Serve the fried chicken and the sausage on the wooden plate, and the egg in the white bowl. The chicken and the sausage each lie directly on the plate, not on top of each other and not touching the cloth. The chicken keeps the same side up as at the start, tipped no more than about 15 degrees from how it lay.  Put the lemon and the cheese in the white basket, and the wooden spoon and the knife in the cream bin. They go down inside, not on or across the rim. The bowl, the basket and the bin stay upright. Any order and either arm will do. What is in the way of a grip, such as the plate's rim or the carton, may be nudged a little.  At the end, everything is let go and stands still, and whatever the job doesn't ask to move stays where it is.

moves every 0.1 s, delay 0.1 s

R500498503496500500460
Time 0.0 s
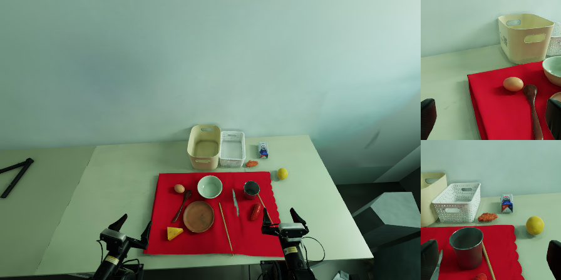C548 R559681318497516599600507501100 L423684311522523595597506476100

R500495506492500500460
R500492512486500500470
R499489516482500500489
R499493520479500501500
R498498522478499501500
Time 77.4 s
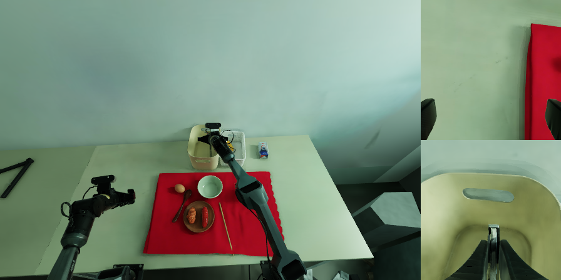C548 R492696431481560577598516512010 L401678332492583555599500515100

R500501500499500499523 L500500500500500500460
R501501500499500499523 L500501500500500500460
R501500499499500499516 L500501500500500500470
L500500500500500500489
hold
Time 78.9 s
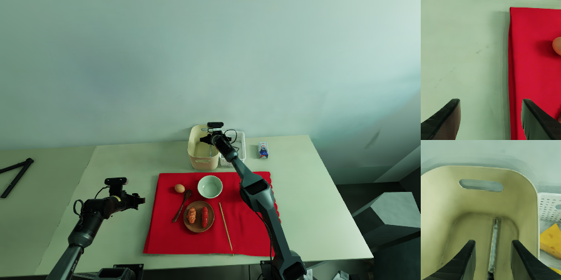C548 R497690422483566574599513511031 L412684331498586550600500503056

R524484469498502500500 L536523493493511501500
R525487469498502500500 L535523494493511501500
R527488469499503500500 L535523494494511501500
R529490469499503500500 L535523493494510501500
R529491469499503500500 L535524493494510501500
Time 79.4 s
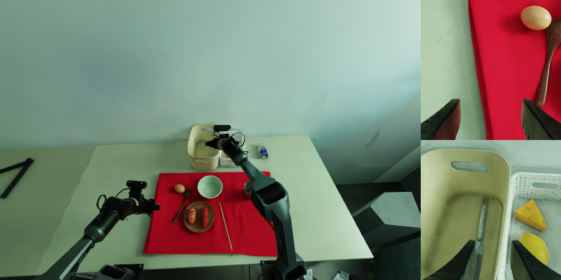C548 R506684408485570570599512508031 L427693328505591542599500487056

R529493470499502500500 L534525492494510501500
R529494470498502500500 L534526492495510502500
R530495469498502500500 L532528492495509502500
R529496469498502500500 L530530492495508502500
R529497469499502500500 L526533493495507501500
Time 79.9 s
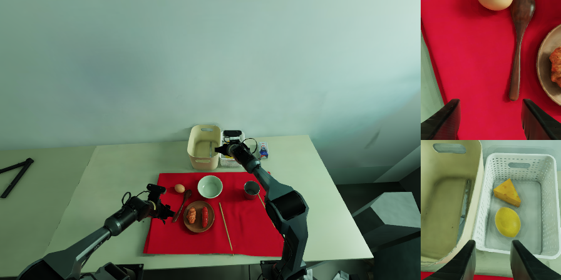C548 R518682395488573568599511505031 L441703326509594533596500473056

R529498469499501500500 L523536494496507501500
R530498469498501500500 L516536495497505500500
R530498469498501500500 L511534495498503500500
R529499469498502500500 L506522496
R529500468 L503511497
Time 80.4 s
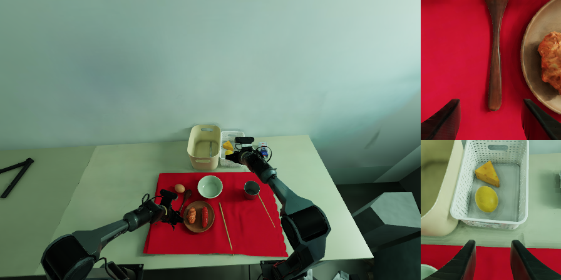C548 R530680382490575565599510503031 L449716325510595528594500466056

R530500468498502499500 L501504498
R530500468498502499500 L500503497
R529500467498503499500 L500503497
R529502465497503499500 L499503497
R528502464496503498500 L499503497
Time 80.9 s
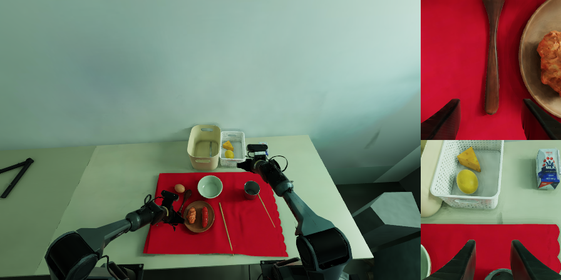C548 R541679370493576564600508501031 L449718325511595528594500466056

R529502464496503498500 L499501498
R528503464496504498500
R528503464496504498500
R528504464495504498500
R527503465495504498500
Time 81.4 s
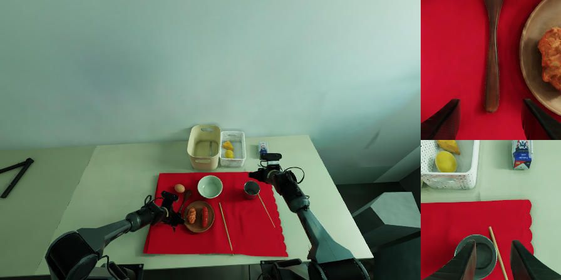C548 R553678356498579561600505497031 L449718324510595528594500466056

R518504474496503498500
R516504477497503499500
R515504479497503499500
R516504479497503499500
R512504482497502499500
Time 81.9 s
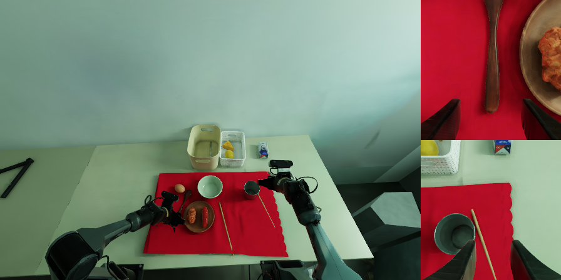C548 R561678347503581559600502493031 L449718324510595528594500466056

R510504484497502499500
R509504486
R508505488
R507505489
R506504489498502500500
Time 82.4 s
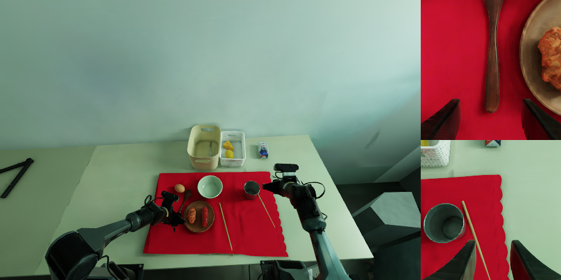C548 R565677342505582557600500491031 L449718324510595528594500466056

R506504489
R506504490
R504505493
R502505495
R501505496
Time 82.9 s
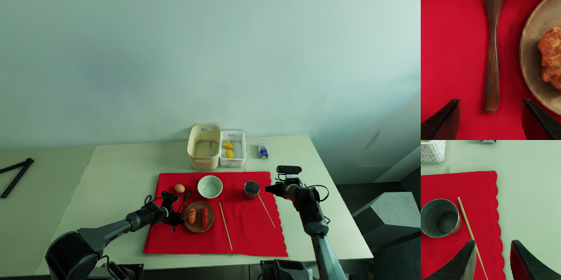C548 R567677340506582557600499491031 L449718324510595528594500466056

R501504496
R501504496
R501503497
R500502498
hold
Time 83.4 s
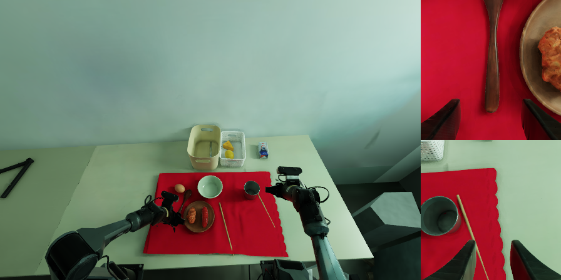C548 R567678339506583556599500490031 L449718324510595528594500466056

hold
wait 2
L501510500500500500475
L501518500500500500475
L501522501500500500488
L502516502
